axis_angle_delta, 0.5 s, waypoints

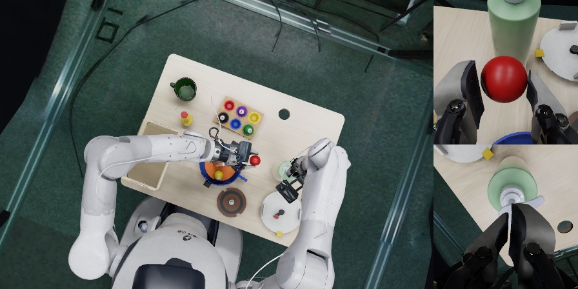R 426 -260 289, -23 13 -97, 50 87 -1, 0. L 427 -126 206, 14 -93 -34, -99 -16 2, 40. Camera 334 -13 1535, 8 3 -100, 34 -94 0

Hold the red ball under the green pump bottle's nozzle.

right position: 0.0 0.0 -0.1; rotation: -0.38 0.33 -0.86 0.1
left position: 0.2 -3.1 0.2; rotation: -0.86 -0.41 0.30 3.5; gripper: 0.0
